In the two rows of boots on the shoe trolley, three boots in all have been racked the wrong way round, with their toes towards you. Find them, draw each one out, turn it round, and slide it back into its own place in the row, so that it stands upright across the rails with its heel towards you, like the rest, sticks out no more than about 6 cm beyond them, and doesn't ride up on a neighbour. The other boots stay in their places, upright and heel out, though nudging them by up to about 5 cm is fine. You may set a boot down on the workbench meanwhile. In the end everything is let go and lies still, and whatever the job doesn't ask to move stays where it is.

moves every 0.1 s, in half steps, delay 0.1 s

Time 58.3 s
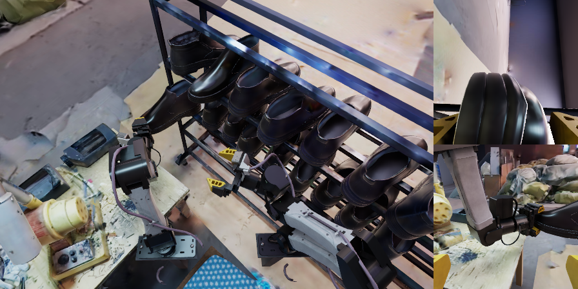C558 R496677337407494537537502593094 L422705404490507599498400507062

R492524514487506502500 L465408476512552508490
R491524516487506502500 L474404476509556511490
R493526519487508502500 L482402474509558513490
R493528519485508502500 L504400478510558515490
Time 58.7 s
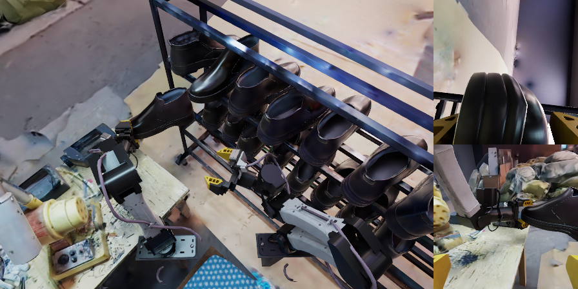C558 R494679339408495538538508592094 L412706400510516598496401516062

R493526517487506502500 L522396481512558518490
R496526515487506502500 L539392486514558517490
R496526515487506502500 L543392487516556517490
R498526514487506502500 L547394489518552516490
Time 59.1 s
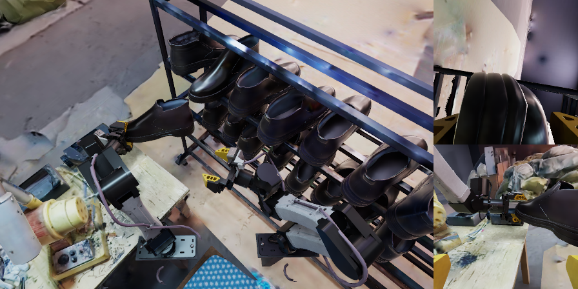C558 R493682342408495540539513591094 L413704397533524592499403525062

R498526514489506503500 L548398487520548516490
R500524515489504503500 L552398486523546513490
R502528515487504502500 L554398484524546511490
R504526516489504503500 L558398486524544509490
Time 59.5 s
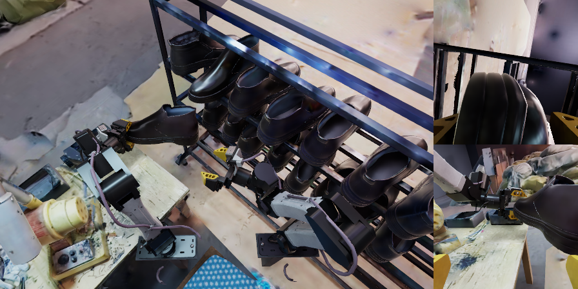C558 R492685344409495540539518590094 L418702395548528583504405530062

R506524514489504503500 L562396487527544508490
R510524517489504501500 L564396487527544506490
R512522518491504504500 L572396489528544504490
R515518519493504504500 L576398490531544501490
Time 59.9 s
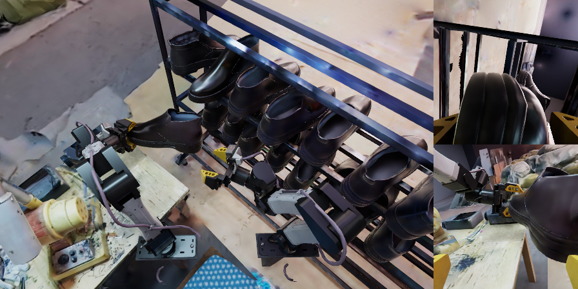C558 R492687347410494543541522589094 L425699392560533573510406533062

R518518518491502504500 L574406490530540498490
R514514508491502502500 L555416495530530496490
R515510506493500502500 L549424497529526494490
R517506507494500505500 L548430493520524489490
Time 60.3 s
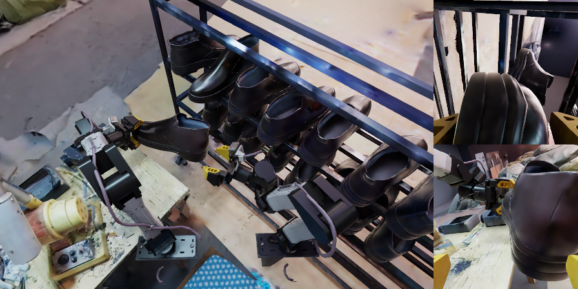C558 R494688349411494544541526587094 L431695391567533566519406528062

R518508509494502505500 L550432493519524485490
R515510504 L546438501521520485490
R513510504 L539442501519516485490
R516506502498500501500 L538442498516514482490
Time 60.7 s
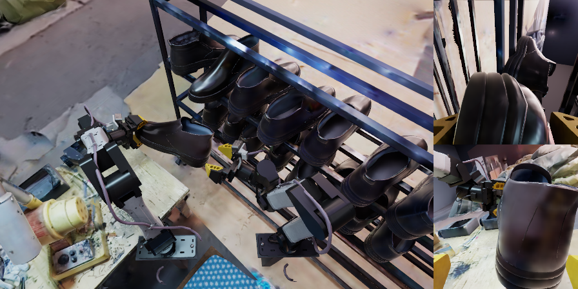C558 R496688351411492545542528586094 L436693389572535560523406526062

R515506504 L537442500514514481490
R515506504497500503500 L535444500514514481490
R513506504 L535444502514512481490
R510508501 L528446504516508482490
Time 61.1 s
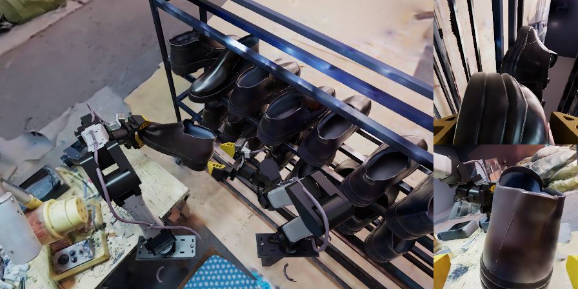C558 R498687353412490546542529586094 L439692387576535555524407526062

R507508498 L523446507516504482490
R505506497 L521448506512502479490
R505506497 L520448504510502478490
R505506497 L522448502510502478490
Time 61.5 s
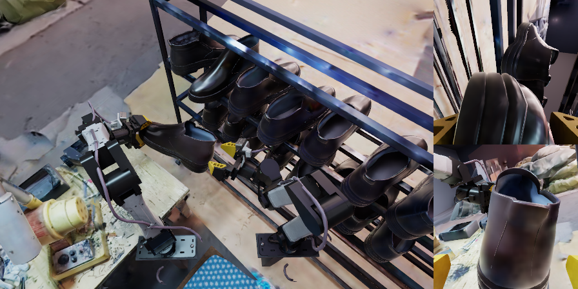C558 R498687353411490545541530586094 L440692388576535554526407524062

R505506497 L519448506510502478490
R505506497 L520448504510502478490
R505506497 L519448506510502478490
R505506497 L519448506510502478490
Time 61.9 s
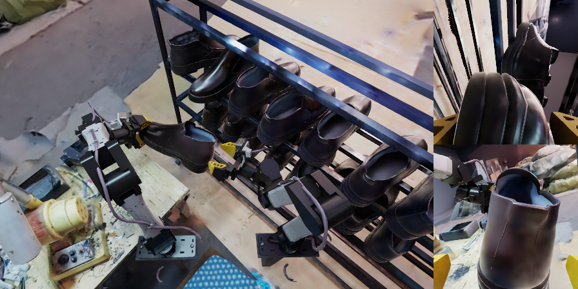C558 R498687353411490545541530586094 L440692388576535554526406524062

R505506497 L519448506510502478490
R505506497 L520450504509502477490
R505506497 L520450504509502477490
R505506497 L519450506509500477490
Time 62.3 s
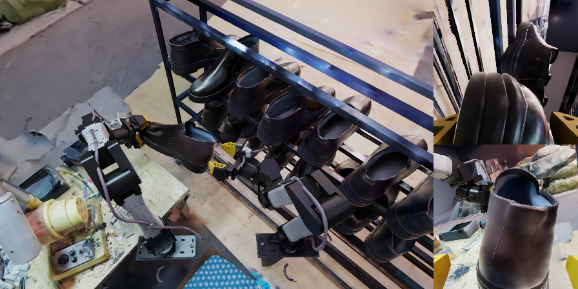C558 R498687353412490546541530586094 L440692387576535554527407524062

R502504499 L519450507510500478490
L519450506509500477490
L520450504509500476490
L522450504509500476490
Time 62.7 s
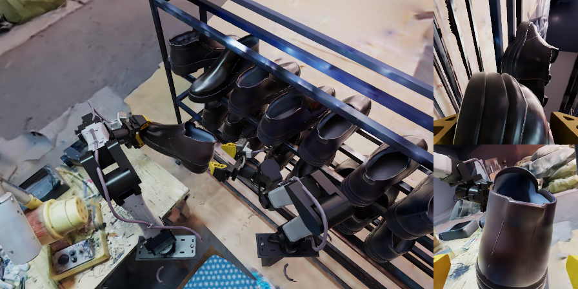C558 R498688353412491546541530586094 L440692387576535554527406523062

L522450504507500475490
L522450502507500475490
L523450500507500475490
L523450500507500475490
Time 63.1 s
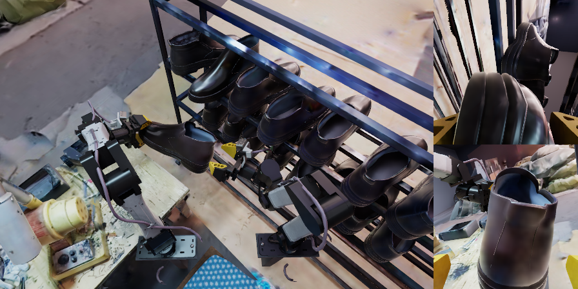C558 R498688353412491546541530586094 L439692388576535554527406523062

L523450500507502475490
L523450500507502475490
L520450504509500477490
L519450506509500477490
L522450504509500476490
R484498518497498503500 L520450502507500475490
R467494536492496506500 L521450500507502475490
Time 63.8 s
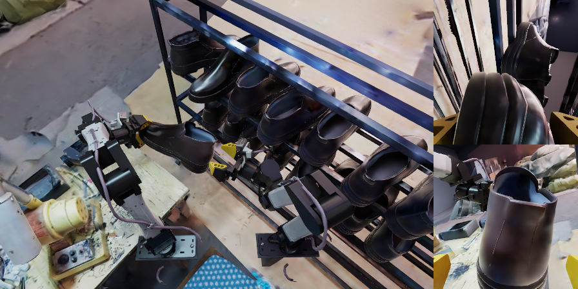C558 R498689353412491546541530586094 L439692388576535554527406523062

R443486552491494510500 L521450500507502475490
R430466557494494513500 L518448503509500477490
R440470541497494512500 L517448507510500478490
R443470540497498510500 L517448505510500478490
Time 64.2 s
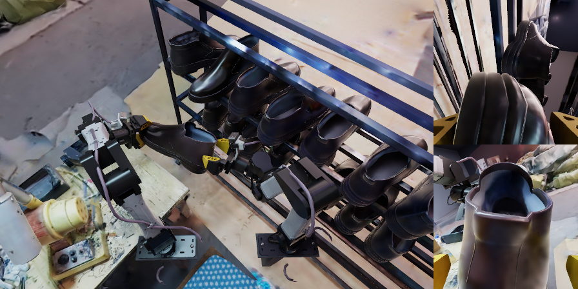C558 R490689360410491542537537586094 L440692387577535553526407524062

R438472541498500508500 L517448505509500477490
R439472539500502508500 L517448505510500478490
R449472533500504506500 L517448507510500478490
R468478524501506504460 L517448505510500478490
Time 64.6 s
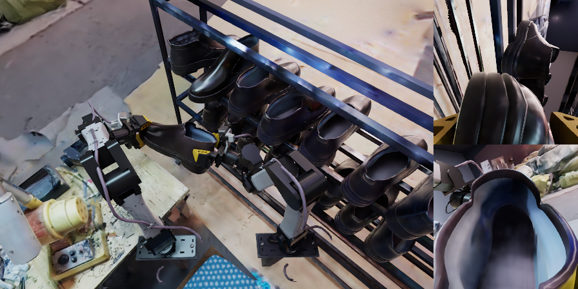C558 R482687365409490541534539585094 L440692387577535553526407524062

R480478517503506505460 L517448505509500477490
R485478516503506505460 L517448505509500477490
R485480516503506505460 L517448507510500478490
R487480515503506505460 L517448505510500478490
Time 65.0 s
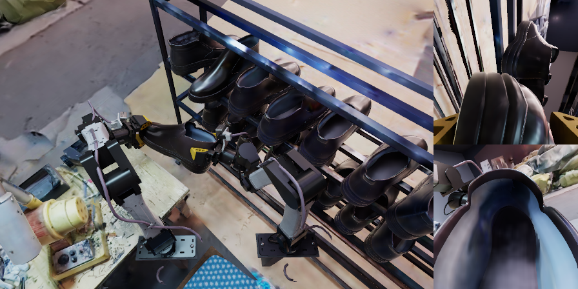C558 R481687365409490541534539585090 L440692387577535554526407524062

R487456517510506509490 L513470504508502488490
R489432518515508515490 L508490502504502499490
R489432518515508515490 L508490502505502497533
R489434518515508515490 L510488503505502497533
R489434518515508515490 L510488501503502497525
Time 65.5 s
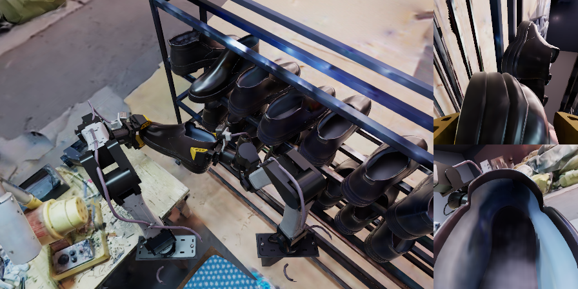C558 R481688365410491542535540585090 L440692387577535554526407524093

R487432515515506515490 L510488501
R488430513516504515490 L510488501
R487430511516504515490 L510488501
R487430511517504513490 L510488501
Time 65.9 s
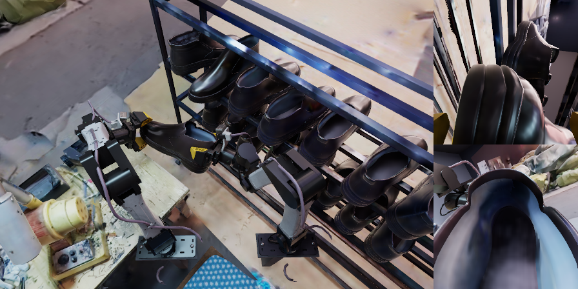C558 R482688366410491543536540584090 L440692387577535553526407524093

R487428511517504513490 L499486489
R487428511516504515490 L488484476
R488424511518504516490 L469482464505500504500
R489422509518502516490 L453484455510498509500
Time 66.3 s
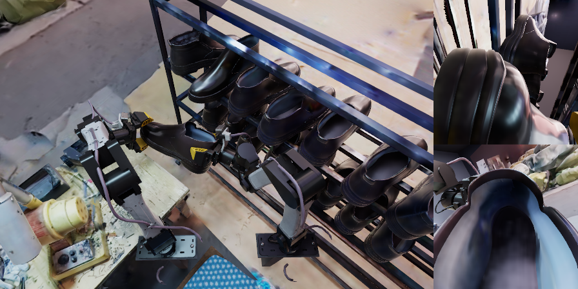C558 R481689366410492543536541584090 L441690384579534551523406527094

R487422511518504516490 L448478448514498510500
R484422512521508514490 L454474441513500512500
R473416515524520511490 L483466458516504517500
R462412518527534506490 L509462477519506522500
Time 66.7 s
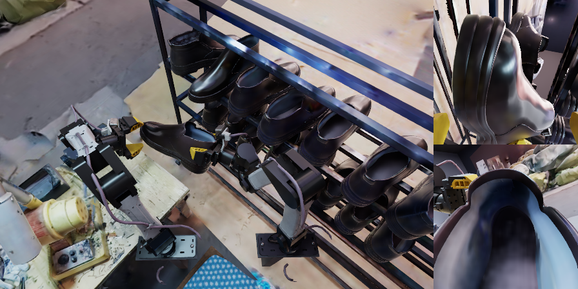C558 R480689366411493544538542583090 L434685375578532554521406527094

R460402522534544504490 L522456481517504520500
R467384528540550505490 L524446476514500517500
R476368535543556508490 L518454474511498512500
R480362534543558508490 L511466476506496508500
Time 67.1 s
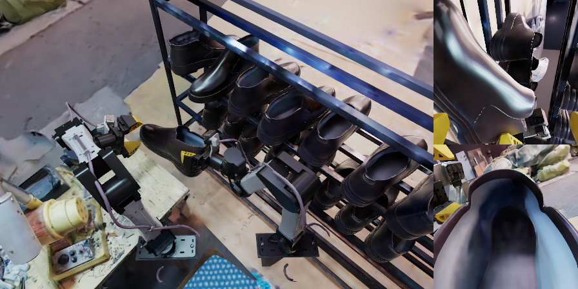C558 R473693366418501557555533577090 L437677373575534556529406518094

R485362529540560507490 L503472476505494504500
R488366526538558507490 L499474475505492504500
R491368524535560508490 L491474474505488504500
R493370523533558507490 L489474474505488504500
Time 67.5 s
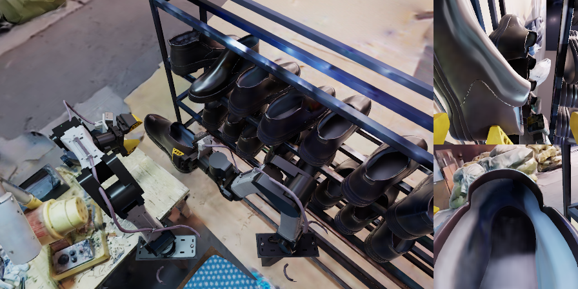C558 R469691367431502572571520567090 L437673371574535558532406516094

R498384520528546510490 L492480479504490501500
R501404517523540509490 L491484481504490501500
R500418515517538507490 L493486481502490501500
R493420510517536507490 L491484481504490501500
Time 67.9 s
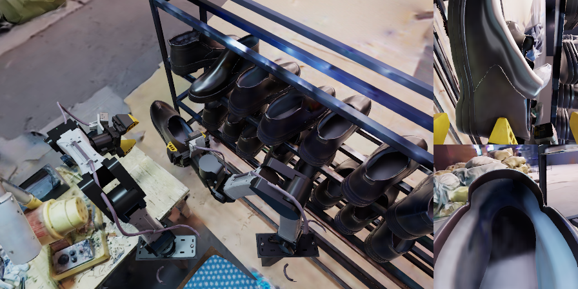C558 R468686370448498585585510552090 L435670369570534562533407515094

R492414506518528511490 L495486482502492499500
R492412506517526513490 L494488484502492499500
R492414506515528513490 L492488483504492501500
R491416504515526513490 L495486482504492501500
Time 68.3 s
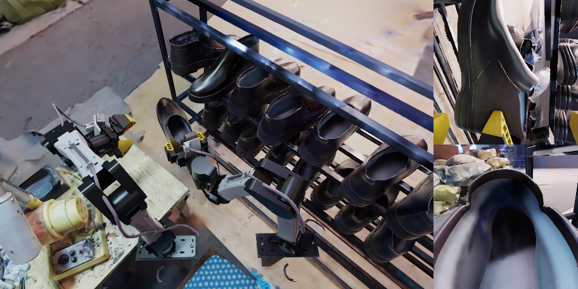C558 R467685371458498591591505542090 L433669368568534565533407515094

R491418502515518515490 L498488485502494501500
R494422500513512514490 L501492488
R494424500512508516490 L501496490
R490420499512506518490 L501496490
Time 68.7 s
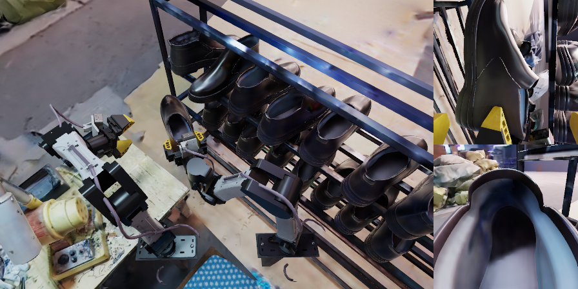C558 R467685371464497593593503536090 L433668368567534566533407514094

R486420498512504518490 L501496490
R486420498512502518490 L501496490
R485422496512502518490 L501496490
R485422496512502518490 L501498490
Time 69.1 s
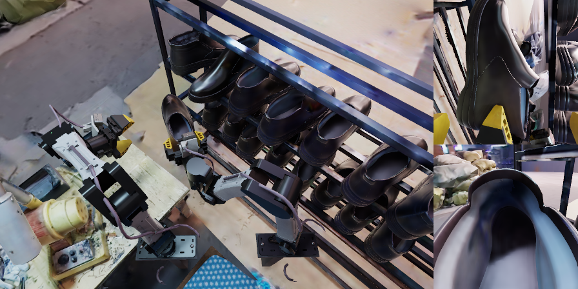C558 R468685372465497594594503535090 L433668367567534566533407514094

R487422496512502518490 L502498494
R487422496512502518490
R485422496513500518490
R485422496512500518490
R487422496512502518490
R487422496512502518490
